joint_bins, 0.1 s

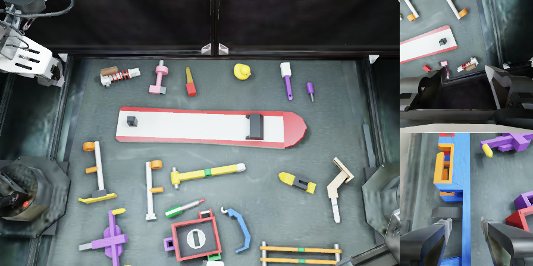R joints 29 26 8 -56 28 78, -210 59 58, 4 69 -72, 100 -5 1, 33. L joints 56 -29 18 0 89 -16, 196 338 278, 17 -11 -98, 32 95 -5, 61. Camera -127 -7 849, 35 5 -94, 3 -100 -4

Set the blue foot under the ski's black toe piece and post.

128 128 128 128 128 128 136 127 128 128 128 128 127 255
